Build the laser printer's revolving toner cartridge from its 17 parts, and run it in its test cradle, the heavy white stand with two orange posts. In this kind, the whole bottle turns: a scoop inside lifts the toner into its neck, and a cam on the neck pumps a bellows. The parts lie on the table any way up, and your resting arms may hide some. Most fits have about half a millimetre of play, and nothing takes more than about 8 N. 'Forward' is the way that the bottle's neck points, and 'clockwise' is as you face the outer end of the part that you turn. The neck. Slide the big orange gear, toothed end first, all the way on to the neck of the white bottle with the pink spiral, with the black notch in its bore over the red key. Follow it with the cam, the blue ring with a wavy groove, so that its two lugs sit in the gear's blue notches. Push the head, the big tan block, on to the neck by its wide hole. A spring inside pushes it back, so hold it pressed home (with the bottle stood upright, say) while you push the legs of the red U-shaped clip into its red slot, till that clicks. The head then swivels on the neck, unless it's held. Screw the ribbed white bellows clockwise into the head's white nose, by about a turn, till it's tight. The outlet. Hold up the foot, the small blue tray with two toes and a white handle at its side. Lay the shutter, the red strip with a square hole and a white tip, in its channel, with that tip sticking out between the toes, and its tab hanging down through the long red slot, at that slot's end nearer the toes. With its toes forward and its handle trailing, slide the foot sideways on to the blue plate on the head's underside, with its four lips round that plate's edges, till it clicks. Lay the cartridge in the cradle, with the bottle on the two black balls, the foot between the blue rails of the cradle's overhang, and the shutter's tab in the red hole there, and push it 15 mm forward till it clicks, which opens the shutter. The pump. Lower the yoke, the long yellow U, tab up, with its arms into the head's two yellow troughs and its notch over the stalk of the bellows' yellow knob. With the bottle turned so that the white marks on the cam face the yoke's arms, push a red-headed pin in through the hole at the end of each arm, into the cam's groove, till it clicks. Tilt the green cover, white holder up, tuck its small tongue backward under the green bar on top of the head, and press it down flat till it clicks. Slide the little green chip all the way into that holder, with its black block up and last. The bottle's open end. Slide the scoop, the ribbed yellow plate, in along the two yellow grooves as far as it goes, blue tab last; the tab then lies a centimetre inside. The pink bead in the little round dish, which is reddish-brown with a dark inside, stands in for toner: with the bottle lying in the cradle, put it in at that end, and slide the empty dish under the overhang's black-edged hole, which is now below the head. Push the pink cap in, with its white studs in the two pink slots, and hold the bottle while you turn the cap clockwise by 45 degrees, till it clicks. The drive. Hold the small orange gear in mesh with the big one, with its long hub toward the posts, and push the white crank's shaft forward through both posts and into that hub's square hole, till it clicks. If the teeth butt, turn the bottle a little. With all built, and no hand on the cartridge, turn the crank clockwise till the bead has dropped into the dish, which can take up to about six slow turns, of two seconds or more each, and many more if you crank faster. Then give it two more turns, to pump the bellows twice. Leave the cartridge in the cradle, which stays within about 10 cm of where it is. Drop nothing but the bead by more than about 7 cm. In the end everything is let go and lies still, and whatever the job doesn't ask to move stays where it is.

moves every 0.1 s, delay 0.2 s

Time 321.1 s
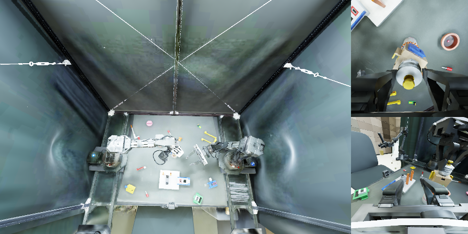C564 R532763293414505448448489585042 L510761312505600500575497434040

R511512485504484497500 L499500498500479501490
R512513486503483497495 L500500497500479500490
R513513487503484497500 L501500497500479500490
R514514488503484497500 L502501497500478499490
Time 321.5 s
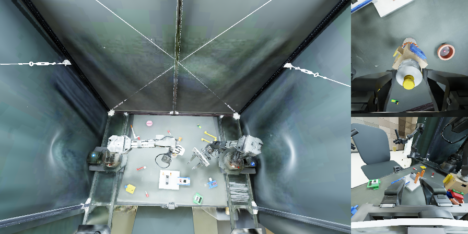C564 R536766285427511432431485571036 L509760313504600502590497457040

R515515489503484496500 L502501497500478499490
R516516491502483496500 L502501497500479500490
R518516492502483496500 L501500497499479500490
R519516494502484496500 L501500497499479499490
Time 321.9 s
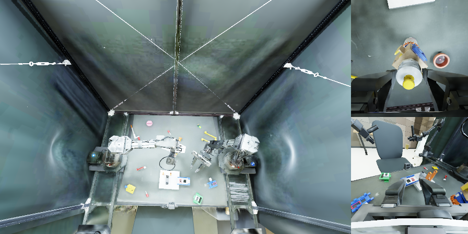C564 R542771279444517419417484554034 L509760313504600503599497484040

R520516494502484496500 L502500497500478499490
R520516496502484496500 L502501497500478500490
R520516497502483496500 L502500497500478500490
R521516498501483495500 L502500497500479499490
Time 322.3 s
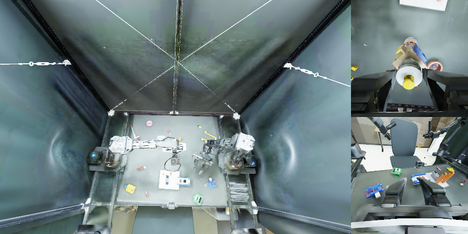C564 R549777275463522410407487534034 L509760313503600504599496511040

R522516499501483495500 L502501497500479499490
R524516500501483496500 L502500497500479499490
R525517500501483496500 L502501497500478500490
R525517501501482495500 L502500497500478500490
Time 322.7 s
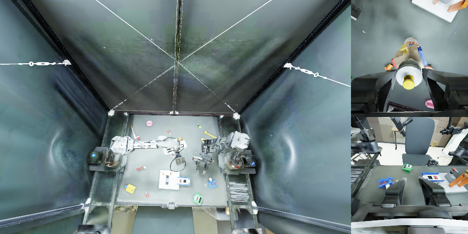C564 R557783274484526405401491514034 L509760313503600504592496538040

R525517501500482495500 L502500497500479500490
R525517502499483495500 L502500497500480499490
R523516502499485496500 L502500498500481499490
R519512501499488496500 L502501498499486499490
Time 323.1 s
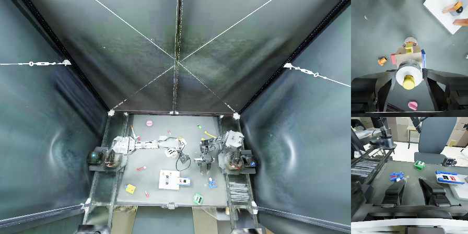C564 R566789274506528404400496493034 L510760313501600505579496562040

R514511500500491497500 L502500498499489499490
R512510498499493498500 L502501499499491499490
R510509497499494498500 L502501499500492499490
R508508498500496498500 L501501499500493500490
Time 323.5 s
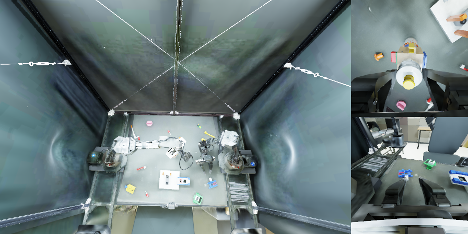C564 R572794274520528406402500479034 L510760313501600505567496574040

R507508498500496499500 L502501499500494500490
R507508498499497499500 L502501499500494500490
R507507498499497499500 L502501500500494499490
R506506498500497499500 L502500500500495499490
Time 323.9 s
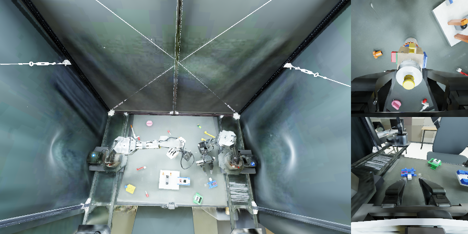C564 R575796273525527407403501474034 L510760313500600505561496579040

R504504499 L502500500500496499490
R502502499 L502501500
R501501499 L502501500
R501501499 L502501500
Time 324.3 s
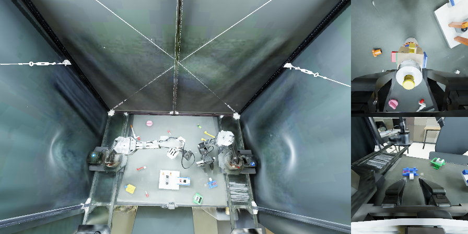C564 R577798273528527408404502471034 L510760313500600505558496581040

R501501499 L502501500
R501501499 L502501500
L502501500
L502501500
hold
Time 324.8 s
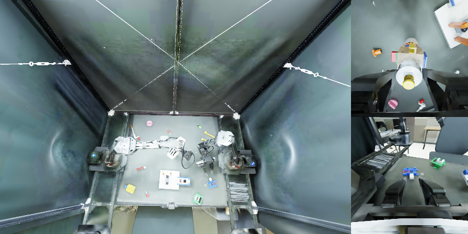C564 R577798273528527408404502471034 L510760313500600505558496582040

hold
hold
hold
hold
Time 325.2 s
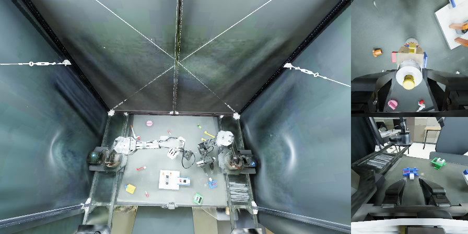C564 R577798273528527408404502471034 L510760313501600505557495582040

hold
R502508494 L500500500499500500508
R504515488499501500500
R506517484 L500500500500500500514
R507515484 L500500500500500500506
R507510488
R507506489 L499499501500500500505
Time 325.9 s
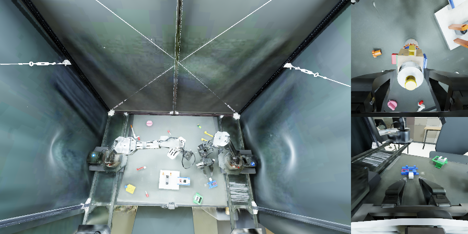C564 R577803269528527408404500471034 L510760313501600505557496582048

R507504489 L499499501500500500508
R508503489 L499499501500500500505
R506501493 L499499500
R506501494 L499499500500500500509
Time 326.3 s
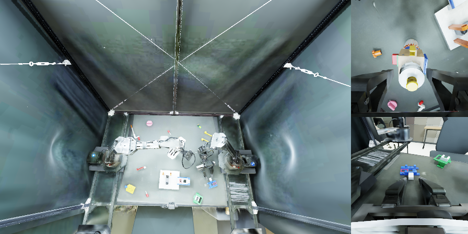C564 R578806266528527408404500471034 L510761313501600505557496582054

R506501493 L499499501500500500509
R508502491 L499499500500500500505
R508501491
R506500494
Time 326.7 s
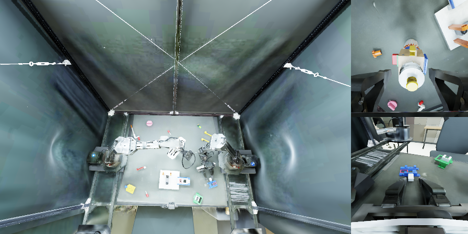C564 R578807264527527408404500472034 L510761313501600505557496582063

R505500497
R505499498
R505499498
R505499498
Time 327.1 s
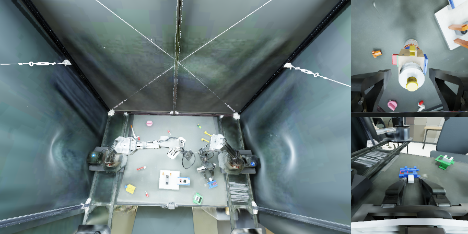C564 R579807263527527408404500472034 L510761313501600505557496582063

R506500498
R506500498
R504499499
R504499499
R504499499
R504498499
R505496499
R505496499
R503497500
